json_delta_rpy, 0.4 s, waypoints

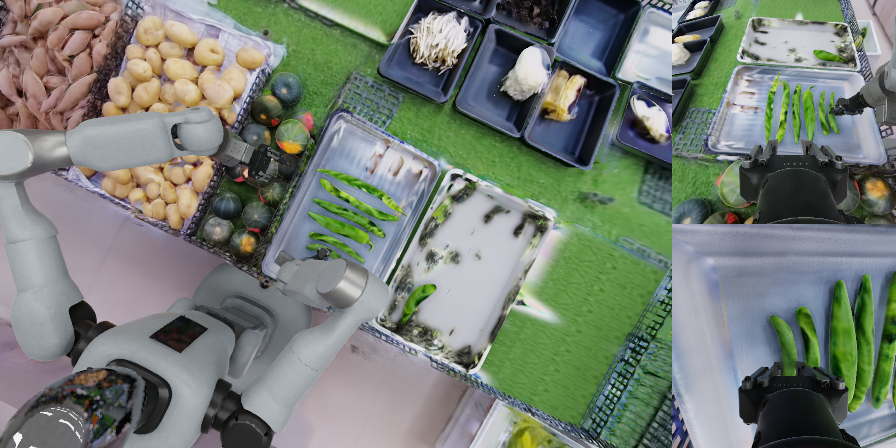R 371 -202 -49, 35 -18 -92, 93 -7 37, 20. L 516 -4 227, 10 -56 -83, -99 -5 -9, 39. Camera 392 -215 1354, 6 2 -100, 44 -90 0

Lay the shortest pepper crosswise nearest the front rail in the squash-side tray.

{"right": {"position": {"x": -0.6, "y": -0.5, "z": 13.9}, "grip": 0.32}, "left": {"position": {"x": 0.1, "y": 0.0, "z": 0.1}}}
